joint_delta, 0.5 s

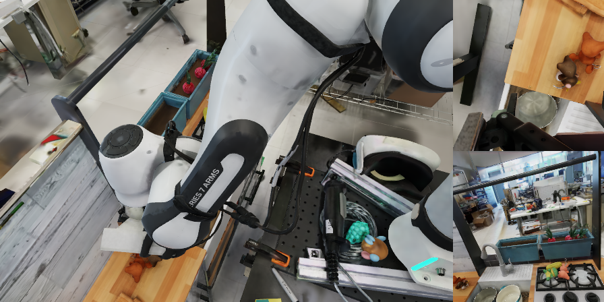R joints 16 35 6 -116 -2 150 92, 543 228 303, -4 4 -100, 94 35 -2, 89. Camera 286 422 1017, 25 -55 -80, -91 -41 0

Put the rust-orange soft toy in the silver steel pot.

R569647453661496495608500
